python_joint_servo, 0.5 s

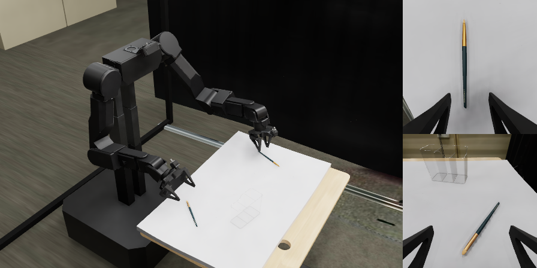R joints 3 5 -2 -105 -5 0 33, 560 -240 69, 93 -2 -36, -2 -100 0, 99. L joints 36 -17 -16 71 26 -11 -85, 668 230 54, 29 -11 -95, -35 -94 0, 48. Torso joints 120. Base. Camera 1350 -1280 1243, -47 68 -56, 83 56 0
right.servo_j([0.059, 0.091, -0.036, -1.834, -0.093, -0.008, 0.577])
right.gripper.move(0.099)
left.servo_j([0.630, -0.298, -0.277, 1.237, 0.456, -0.194, -1.486])
left.gripper.move(0.048)
torso.move(0.120)
base.move(0.000, 0.000, 0.000)

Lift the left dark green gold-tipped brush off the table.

left.servo_j([0.635, -0.311, -0.310, 1.215, 0.492, -0.180, -1.450])
left.gripper.move(0.047)
